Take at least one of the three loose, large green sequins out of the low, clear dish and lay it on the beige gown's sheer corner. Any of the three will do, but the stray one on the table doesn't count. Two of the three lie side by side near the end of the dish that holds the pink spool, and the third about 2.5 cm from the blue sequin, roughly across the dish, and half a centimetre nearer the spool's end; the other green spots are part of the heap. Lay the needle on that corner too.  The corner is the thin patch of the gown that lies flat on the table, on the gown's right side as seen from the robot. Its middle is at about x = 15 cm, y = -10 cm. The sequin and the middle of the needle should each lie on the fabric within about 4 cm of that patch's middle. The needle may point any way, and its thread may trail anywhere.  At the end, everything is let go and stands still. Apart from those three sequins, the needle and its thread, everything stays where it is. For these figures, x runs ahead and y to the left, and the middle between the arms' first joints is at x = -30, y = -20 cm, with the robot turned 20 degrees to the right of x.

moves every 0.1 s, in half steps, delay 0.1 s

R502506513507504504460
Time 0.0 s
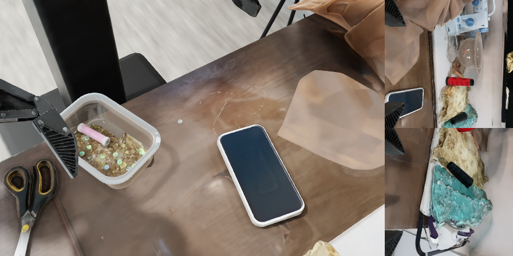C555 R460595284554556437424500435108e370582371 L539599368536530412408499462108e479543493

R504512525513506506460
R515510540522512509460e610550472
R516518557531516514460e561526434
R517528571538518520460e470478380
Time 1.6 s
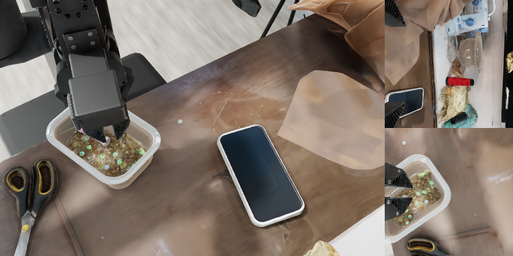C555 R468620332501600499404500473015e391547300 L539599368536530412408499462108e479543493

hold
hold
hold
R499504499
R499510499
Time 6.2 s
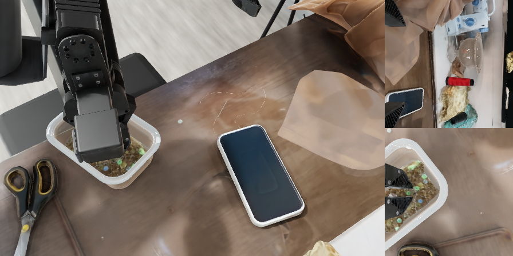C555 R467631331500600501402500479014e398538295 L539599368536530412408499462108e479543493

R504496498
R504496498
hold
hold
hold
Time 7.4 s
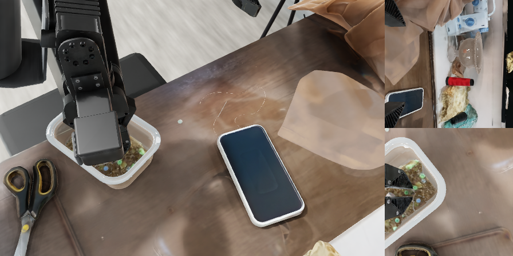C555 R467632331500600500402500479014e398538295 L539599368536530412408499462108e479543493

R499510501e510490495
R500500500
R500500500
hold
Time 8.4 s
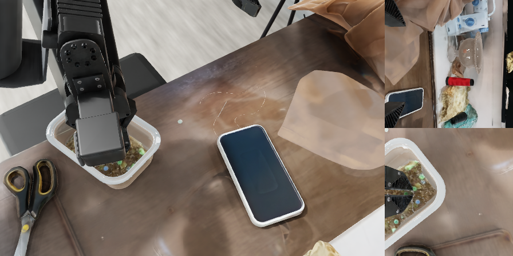C555 R467633331500600500402500478005e399536294 L539599368536530412408499462108e479543493

hold
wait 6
R497494500500500500514
R497486500500500500514
R500488500500500500512
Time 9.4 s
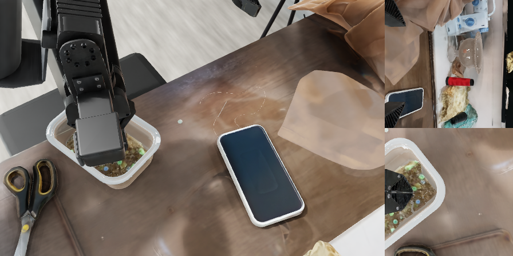C555 R467632331500600500402500478006e399536294 L539599368536530412408499462108e479543493

R503494500500500500505
R503496500
R503496500
R503496500
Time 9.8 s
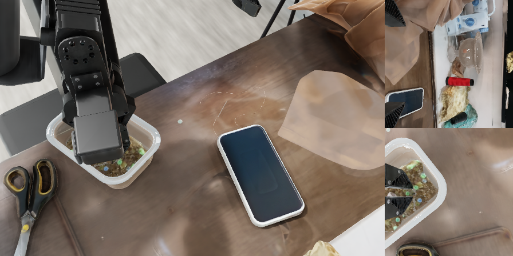C555 R467631331500600501402500479014e399536294 L539599368536530412408499462108e479543493

R503496500
R503498500
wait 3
R497504500
R493508499
R494510500
R497510500
R499508499
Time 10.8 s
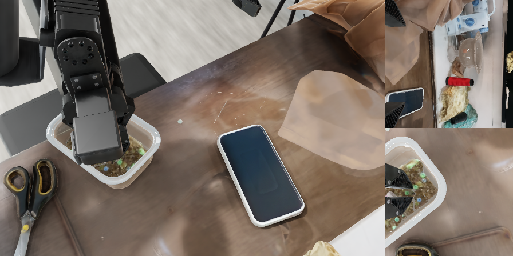C555 R466632331500600500402500478014e399536294 L539599368536530412408499462108e479543493

R499508499
R497510500
R500500500
R500500500
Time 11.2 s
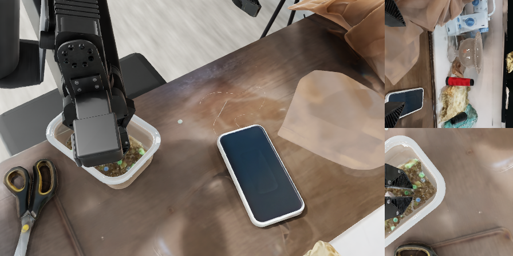C555 R467633331500600500402500478014e399536295 L539599368536530412408499462108e479543493

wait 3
R500502500500500500487
R500502500500500500487
R499502499500500500492
hold
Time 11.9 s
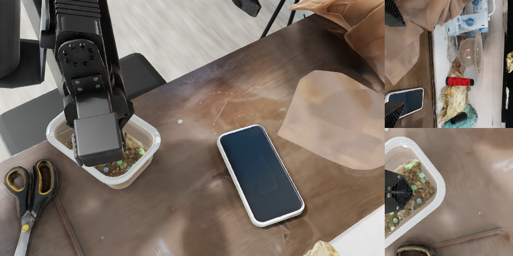C555 R467632331500600500402500478000e399536294 L539599368536530412408499462108e479543493

hold
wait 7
R500492500500500500514
R500486500500500500514
R501488501500500500512
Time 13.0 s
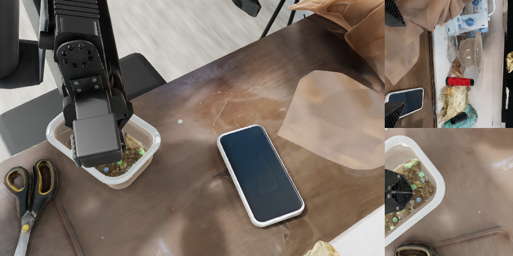C555 R466632330500600500402500478006e399536294 L539599368536530412408499462108e479543493

R504492501499500499505
R503494503
R503496503
R503496503
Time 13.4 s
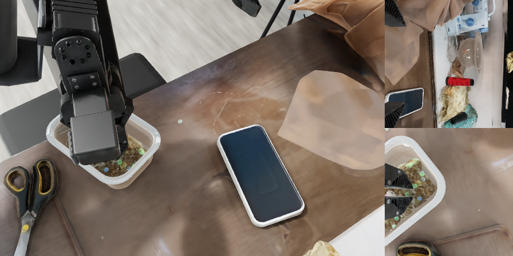C555 R466631330500600500402500479014e398536294 L539599368536530412408499462108e479543493

R504496501
R504496501
R503498500
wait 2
R496500499
R491502495
R493504496
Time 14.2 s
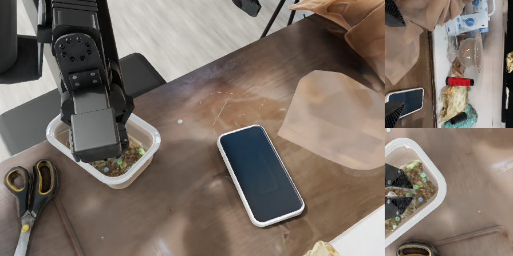C555 R466631331500600500402500478014e398536294 L539599368536530412408499462108e479543493

R497506497
R499506499
R499508499
R499508501
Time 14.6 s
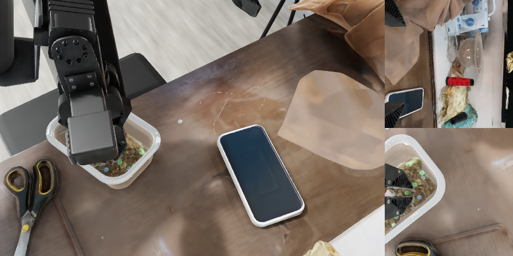C555 R466632330500600500402500478014e398535294 L539599368536530412408499462108e479543493

R499508501
R499506501e505492497
R499504499e505492497
hold
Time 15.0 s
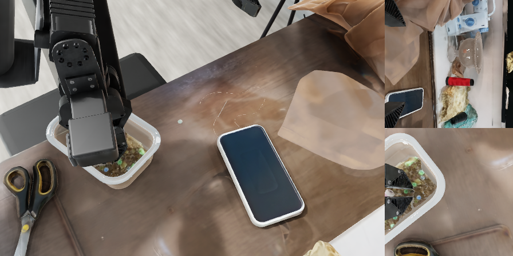C555 R466632330500600500402500478014e398535294 L539599368536530412408499462108e479543493

hold
R499504501
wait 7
R497500500501500501495
R497502500501500501495
R497502500500500500494
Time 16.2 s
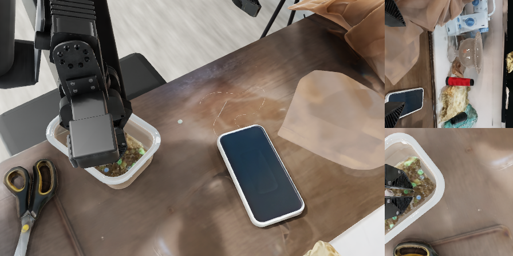C555 R466633330500600500402500478011e399535294 L539599368536530412408499462108e479543493

hold
hold
hold
hold
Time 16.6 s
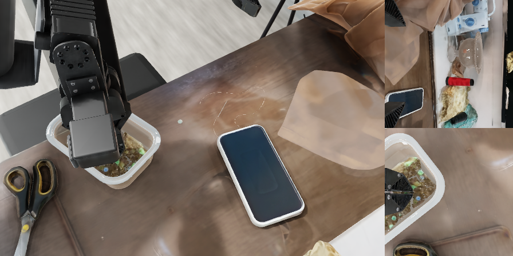C555 R466633330501600500402501478004e398535294 L539599368536530412408499462108e479543493

hold
R497496500
R497490500
R499482499
R501474496
R504472496499498499500
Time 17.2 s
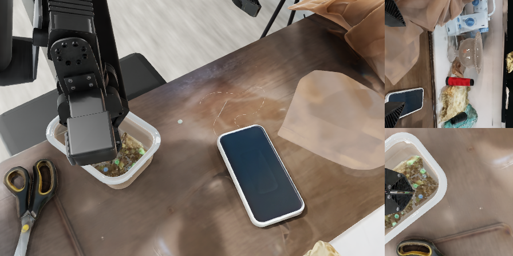C555 R465631331500600500402500478004e398534294 L539599368536530412408499462108e479543493

R503472497499496499500
R501472499500454500500
R501470499500416500500
R499472486497406497500
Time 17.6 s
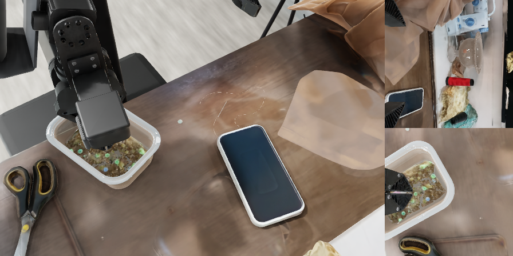C555 R464626332499600502410500456004e398529293 L539599368536530412408499462108e479543493

R498472485496404496500
R494476489497404497500
R492478491496406499500e527476497
R488482492496406499500e527488497
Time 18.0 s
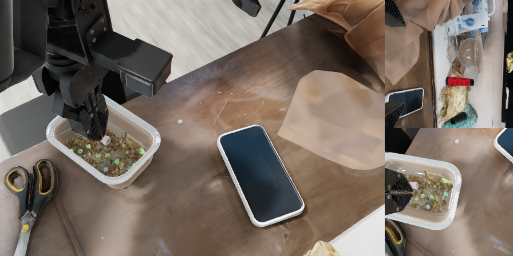C555 R462622332499600501462501408004e402519292 L539599368536530412408499462108e479543493

R489484501500404497500
R487488499499404499500
R487490499497404497500
R488496505497406497500
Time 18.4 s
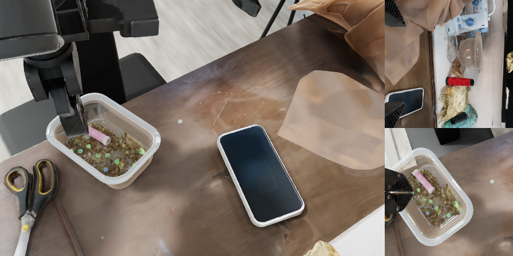C555 R458620332499600501531501405004e407517291 L539599368536530412408499462108e479543493

R488502508500410497500
R494504510501436499500
R495502506500452500500
R495500503499476499500e506466500
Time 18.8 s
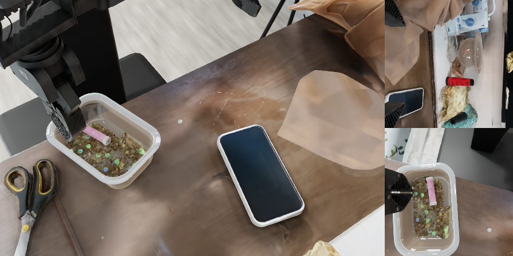C555 R456621333500600501575501434004e407519291 L539599368536530412408499462108e479543493

R499498499499494499500e506476500
R502496494
R505498497
R505498497
